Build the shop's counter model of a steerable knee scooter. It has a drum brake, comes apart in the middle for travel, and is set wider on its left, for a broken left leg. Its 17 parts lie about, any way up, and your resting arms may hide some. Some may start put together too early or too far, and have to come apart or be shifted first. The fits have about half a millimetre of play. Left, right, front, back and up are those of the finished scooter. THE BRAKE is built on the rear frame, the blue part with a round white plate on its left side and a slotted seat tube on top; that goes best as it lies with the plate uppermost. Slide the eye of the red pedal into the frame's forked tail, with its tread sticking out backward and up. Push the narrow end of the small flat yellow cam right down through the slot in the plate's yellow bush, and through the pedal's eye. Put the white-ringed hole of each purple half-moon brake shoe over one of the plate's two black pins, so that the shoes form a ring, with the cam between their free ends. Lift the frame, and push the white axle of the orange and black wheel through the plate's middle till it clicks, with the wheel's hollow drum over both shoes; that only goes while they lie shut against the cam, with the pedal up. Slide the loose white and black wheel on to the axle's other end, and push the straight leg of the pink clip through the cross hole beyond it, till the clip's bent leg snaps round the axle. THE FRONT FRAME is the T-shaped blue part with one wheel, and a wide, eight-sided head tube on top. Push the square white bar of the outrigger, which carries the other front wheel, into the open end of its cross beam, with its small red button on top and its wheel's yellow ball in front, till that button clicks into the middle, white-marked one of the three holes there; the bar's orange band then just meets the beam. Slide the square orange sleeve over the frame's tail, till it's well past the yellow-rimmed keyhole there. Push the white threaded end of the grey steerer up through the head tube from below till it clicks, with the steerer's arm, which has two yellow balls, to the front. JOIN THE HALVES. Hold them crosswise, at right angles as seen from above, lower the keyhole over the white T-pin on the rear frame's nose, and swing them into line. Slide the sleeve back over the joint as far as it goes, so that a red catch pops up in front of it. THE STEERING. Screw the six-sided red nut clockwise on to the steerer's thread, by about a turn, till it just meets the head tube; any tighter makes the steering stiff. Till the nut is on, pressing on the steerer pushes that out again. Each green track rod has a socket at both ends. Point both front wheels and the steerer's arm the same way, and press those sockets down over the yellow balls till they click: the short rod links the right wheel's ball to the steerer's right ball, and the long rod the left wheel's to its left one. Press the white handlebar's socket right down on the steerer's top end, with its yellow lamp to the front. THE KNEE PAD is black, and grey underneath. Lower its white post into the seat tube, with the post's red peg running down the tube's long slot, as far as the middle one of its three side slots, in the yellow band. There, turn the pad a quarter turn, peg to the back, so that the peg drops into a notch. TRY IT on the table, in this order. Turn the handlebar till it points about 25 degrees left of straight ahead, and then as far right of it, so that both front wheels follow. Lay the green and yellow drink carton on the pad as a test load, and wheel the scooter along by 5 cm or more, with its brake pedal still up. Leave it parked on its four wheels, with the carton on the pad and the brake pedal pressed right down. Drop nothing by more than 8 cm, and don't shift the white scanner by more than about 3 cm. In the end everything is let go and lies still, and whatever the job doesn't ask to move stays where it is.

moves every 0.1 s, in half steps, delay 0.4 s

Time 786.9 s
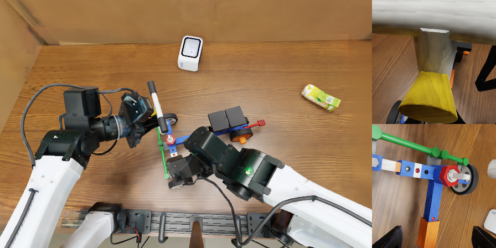C567 R496644293456579542466442574061 L478627310581548535541499409014

L506496494
L502498496
hold
hold
hold
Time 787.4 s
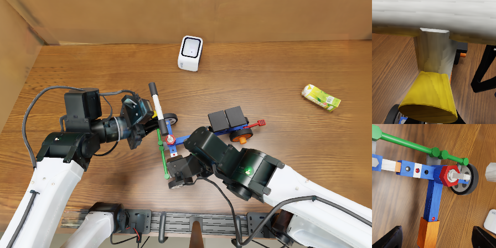C567 R496644293456579542466442574061 L479626308583545533538499408014

hold
R504498504498496504500 L498504502500496500490
R506496510496492508500 L496506502498494498490
R513490517493482518500 L496514500498492496490
R519486525489476527500 L494518502496490496490
R521484523485468531500 L498522498494492496490
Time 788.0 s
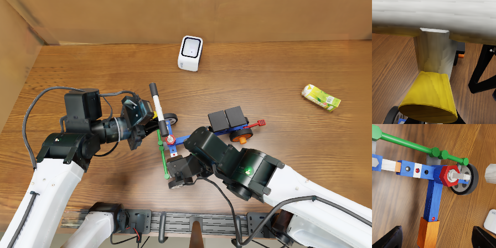C567 R496644293455579542466441574061 L479626308583545533537500407014

R513484513486462533500 L502520498494496496490
R502486502487464529500 L504516498494498498490
R496488496487466527500 L504510498494500498490
R496494496487470523500 L504506498
R498492502489476521500 L504506500
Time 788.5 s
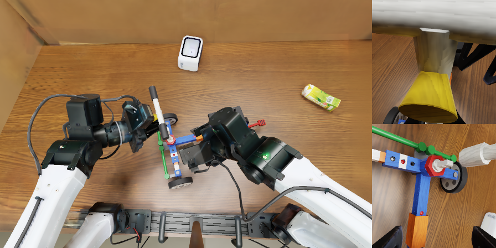C567 R502641301441572536470439574061 L479629308583542536539501408014

R498488504491478518500 L504508498496502498490
R498484506493480518500 L504506498
R498480510495482518500 L504508500
R499474514497484518500 L504508500
R497474512497486516500 L504508500
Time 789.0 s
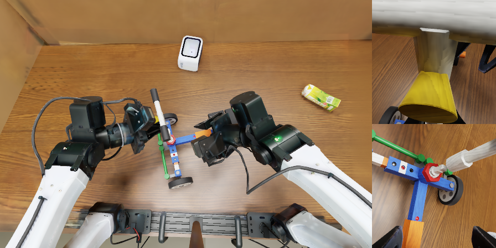C567 R503640302428566522467440573061 L480631307584542535538500408014

R494476510499490512500 L502506500
R494480508498494508500 L502504502
R494482508498496506500 L502504502
R496484510498498506500 L502504502
R496484510 L500504502
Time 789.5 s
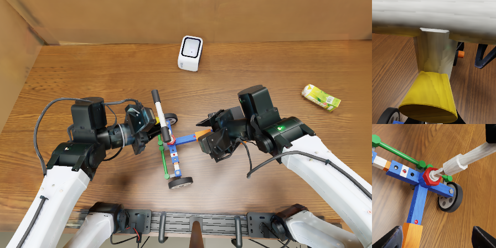C567 R504640303422561515466439572061 L481631307584542534538500407014

R498488508 L500504502
R498492504
R500496502
hold
hold
